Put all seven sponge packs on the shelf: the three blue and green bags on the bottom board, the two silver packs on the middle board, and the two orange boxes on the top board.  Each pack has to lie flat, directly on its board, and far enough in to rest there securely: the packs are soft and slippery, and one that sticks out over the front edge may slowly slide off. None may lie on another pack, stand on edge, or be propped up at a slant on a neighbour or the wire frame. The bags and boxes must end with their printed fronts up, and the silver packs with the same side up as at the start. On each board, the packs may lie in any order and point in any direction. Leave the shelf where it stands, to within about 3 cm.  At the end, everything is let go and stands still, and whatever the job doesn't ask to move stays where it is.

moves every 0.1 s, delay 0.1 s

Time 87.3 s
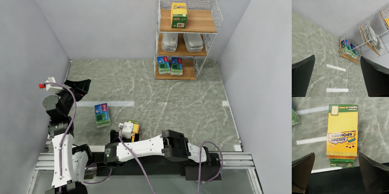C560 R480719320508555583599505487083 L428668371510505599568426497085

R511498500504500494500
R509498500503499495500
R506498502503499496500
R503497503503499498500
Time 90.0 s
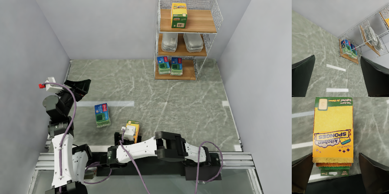C560 R484732322513551585599499486083 L428668371510505599568426497085

R496516502
R497509502
R498506502
R500505502
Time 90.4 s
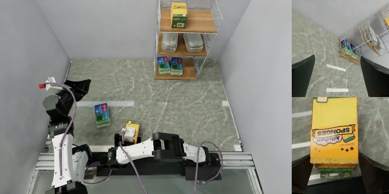C560 R483735322512552585599500486083 L428668371510505599568426497085

R500505502
R501505502
R501504502
R500502501
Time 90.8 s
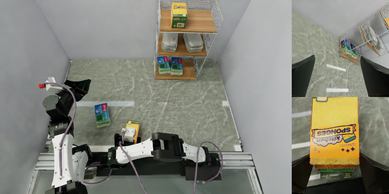C560 R483736323512552585599500485083 L428668371510505599568426497085

hold
hold
hold
R500500499499500500467
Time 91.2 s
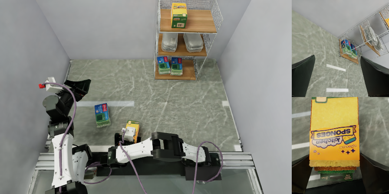C560 R483736323513552585599500485083 L428668371510505599568426497085

R500500499500500500467
R500500499500500500477
R500500499500500500484
R500500499500500500485
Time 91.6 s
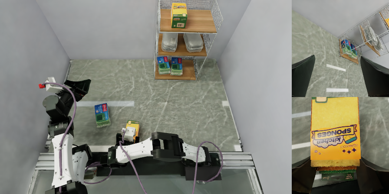C560 R483736323513552585599500485066 L428668371510505599568426497085

R500500499500500500485
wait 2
R499493499
R499487500
R500475503
R502465506
R511465520500499500490
R520465535499498501490
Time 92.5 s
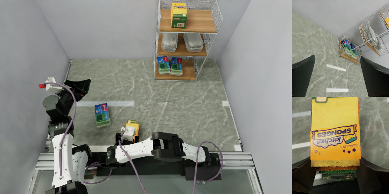C560 R484734324514552584599498485066 L428668371510505599568426497085

R531471555500497502490
R535479568501496504490
R528492566502494505490
R518500560504493505490
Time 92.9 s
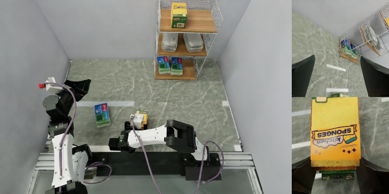C560 R497730339517555582598495483066 L428668371510505599568426497085

R501508542505492506490
R492514528505492506490
R486511515505494506490
R485508510505496506490
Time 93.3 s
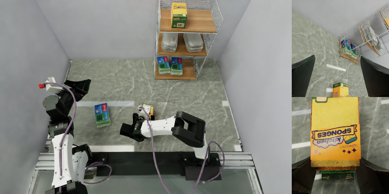C560 R505736351514555582599494487066 L428668371510505599568426497085

R488504506503497505490
R492504504503498504490
R495503503502499503519
R496503503502500503519
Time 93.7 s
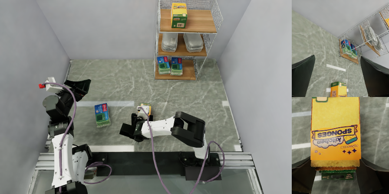C560 R502736352510553584599497490067 L428668371510505599568426497085

R497503503501500503516
R498501502
R498500502
R499498502
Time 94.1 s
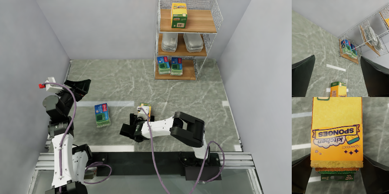C560 R501738352509553584599499490083 L428668371510505599568426497085

R499498502
R501497501503500500500
R501496501506500499500
R501494501513500498500
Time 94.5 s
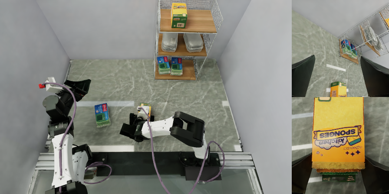C560 R501738352509553585599500490083 L428668371510505599568426497085

R500491502521500497500
R499492501525500497500
R499496501527500497500
R499495503523501499500
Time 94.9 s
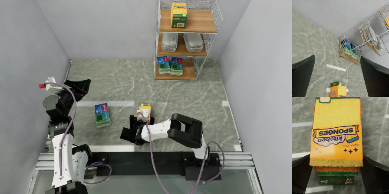C560 R502738352509540591600497491083 L428668371510505599568426497085

R499493504520502501500
R497490504514502502500
R496490502510501502500
R497493500507501502500
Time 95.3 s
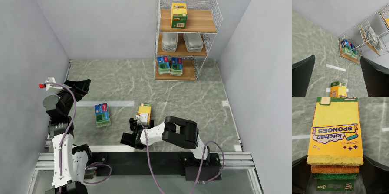C560 R502738353511527596599497490083 L428668371510505599568426497085

R497494499506500502500
R498495498505500501500
R498496498504500501500
hold
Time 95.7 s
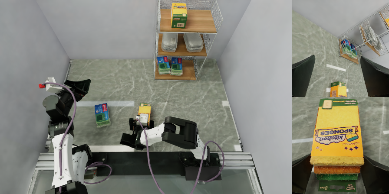C560 R501736353510523597599498490083 L428668371510505599568426497085

hold
hold
hold
hold
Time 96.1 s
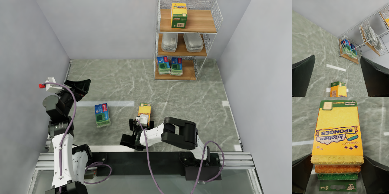C560 R501736353510521597599500489083 L428668371510505599568426497085

hold
R500500500499500499467
R500500500499500500467
R499500500499500500476
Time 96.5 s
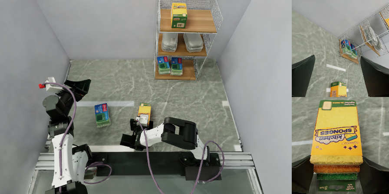C560 R502736353511521597599498489067 L428668371510505599568426497085

R498500500499500501484
R498500500499500501484
R498500500500500501484
R498500500
R498500500
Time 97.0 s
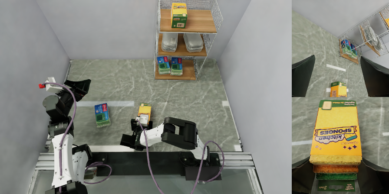C560 R502736353511521597599498489067 L428668371510505599568426497085

R498495500
R498489500
R501473502
R504458504
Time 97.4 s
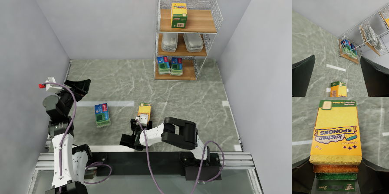C560 R502735353511521597599497489067 L428668371510505599568426497085

R515438512499501502490
R525424521498501503490
R538421530497502501490
R549427534496501498490
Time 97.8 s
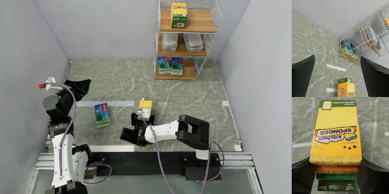C560 R504718357511522597599504488067 L428668371510505599568426497085

R550436534496499495490
R548441532497497494490
R546441532498495494490
R544440533500493495490
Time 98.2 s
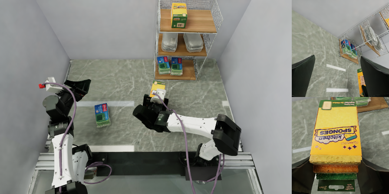C560 R521694368516523596598505482067 L428668371510505599568426497085

R543439534502492496490
R540436535504491497490
R537430536506489497490
R535424537509488498490
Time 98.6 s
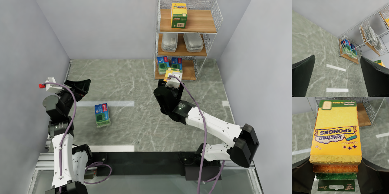C560 R540675380518522596598502481067 L428668371510505599568426497085

R535421537512487498490
R535421536514487498490
R534420536516486498490
R533418535518486497490
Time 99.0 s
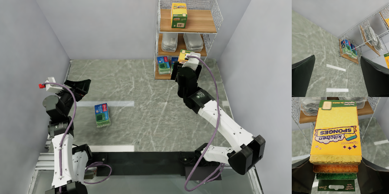C560 R555658390517516597599501483067 L428668371510505599568426497085

R529421533518485497490
R524426532518485496490
R516438527516485495490
R510445523515486495490
